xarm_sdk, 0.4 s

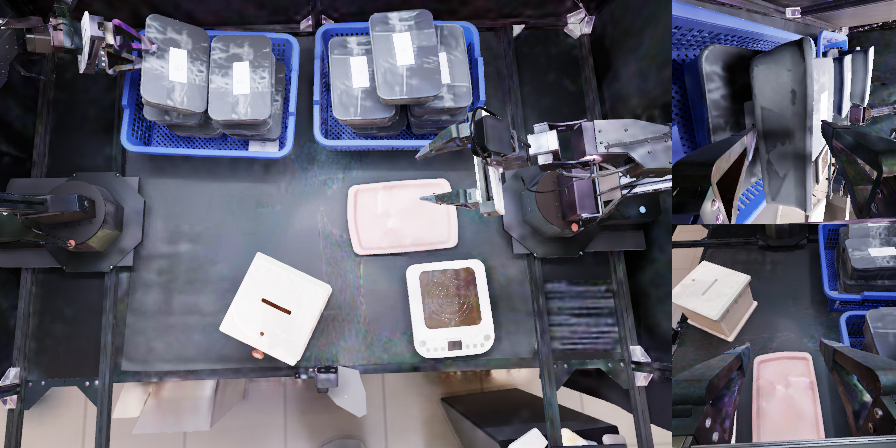R -3 -160 277, -1 87 -49, 100 1 -1, 59. L 278 315 170, 18 -84 -51, -5 -53 85, 59. Camera -208 -14 952, 20 -1 -98, -3 -100 1
right.set_servo_cartesian([-2.9, -159.6, 276.6, -178.7, -60.4, 89.2])
right.set_gripper_position(845)
left.set_servo_cartesian([278.3, 315.0, 170.5, 121.3, -7.8, 7.6])
left.set_gripper_position(837)

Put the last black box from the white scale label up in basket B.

right.set_servo_cartesian([-0.4, -159.9, 272.5, -178.8, -59.8, 88.9])
right.set_gripper_position(848)
left.set_servo_cartesian([281.8, 355.7, 203.2, 121.3, -7.9, 8.1])
left.set_gripper_position(846)
